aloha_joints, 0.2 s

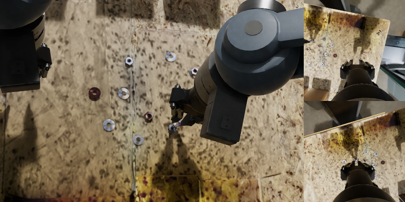R joints -140 -68 86 112 5 -13 -56, 334 -38 31, 1 0 -100, 32 95 0, 13. L joints 132 40 -77 -108 15 -25 55, 399 233 42, 0 0 -100, -12 99 0, 32. Camera 148 199 700, 31 -26 -91, -9 -97 25
[2.298, 0.690, -1.342, -1.879, 0.260, -0.433, 0.962, 0.31, -2.439, -1.181, 1.493, 1.946, 0.087, -0.235, -0.980, 0.13]

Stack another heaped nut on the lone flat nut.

[2.298, 0.690, -1.342, -1.879, 0.260, -0.433, 0.962, 0.31, -2.446, -1.189, 1.493, 1.954, 0.087, -0.247, -0.974, 0.00]
